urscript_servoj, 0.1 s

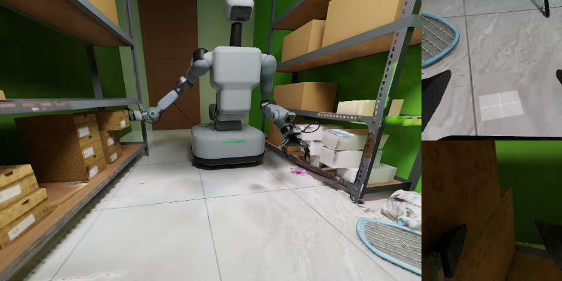R joints -133 74 79 75 81 29 -10, -166 -852 240, 34 -93 -16, -94 -34 -5, 72. L joints 92 -70 -25 -115 -18 27 -4, 421 197 119, 81 -16 -57, -17 -99 3, 101. Camera 1021 -325 401, -95 15 -27, 16 99 -1
servoj([-2.3235, 1.2914, 1.3710, 1.3093, 1.4122, 0.5112, -0.1798]) # right
rq_move(73) # right
servoj([1.6029, -1.2276, -0.4290, -2.0073, -0.3078, 0.4736, -0.0654]) # left
rq_move(0) # left

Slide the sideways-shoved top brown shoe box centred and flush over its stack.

servoj([-2.3239, 1.2930, 1.3721, 1.3070, 1.4137, 0.5122, -0.1848]) # right
rq_move(75) # right
